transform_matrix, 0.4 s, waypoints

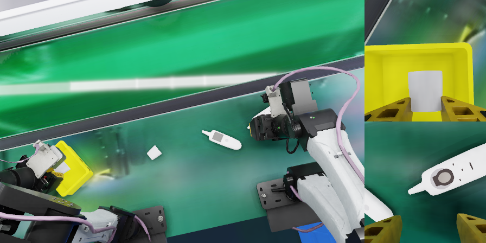R 175 -191 57, 28 24 -93, -1 -97 -25, 51. L 175 389 85, 20 -35 -92, -83 -55 2, 25. Camera -4 7 877, 29 2 -96, -21 -97 -9
right matrix: 0.959 -0.008 0.284 0.175 -0.078 -0.968 0.237 -0.191 0.273 -0.249 -0.929 0.057; gripper: 0.051
left matrix: 0.512 -0.835 0.202 0.175 -0.759 -0.550 -0.348 0.389 0.402 0.024 -0.915 0.085; gripper: 0.025

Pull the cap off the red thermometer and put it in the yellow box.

right matrix: 0.850 0.404 0.338 0.166 0.266 -0.883 0.386 -0.165 0.454 -0.238 -0.858 0.067; gripper: 0.052
left matrix: 0.516 -0.831 0.208 0.175 -0.755 -0.556 -0.349 0.388 0.406 0.023 -0.914 0.084; gripper: 0.000
